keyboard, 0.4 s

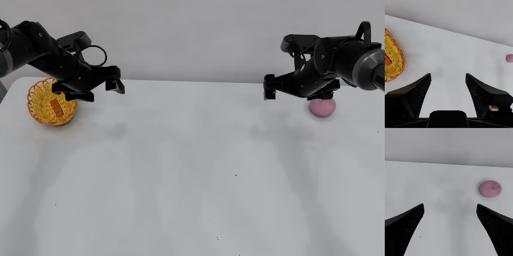R 226 502 486, -9 90 44, 100 7 6, 100. L -204 494 486, 32 87 37, 94 -34 -2, 77. Camera 636, 0 79 61, 100 0 0

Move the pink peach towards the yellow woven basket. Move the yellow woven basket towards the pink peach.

R> d34 f7 w12 k2 e3 l1 L> a41 f6 s1 k3 q8 l4 x8
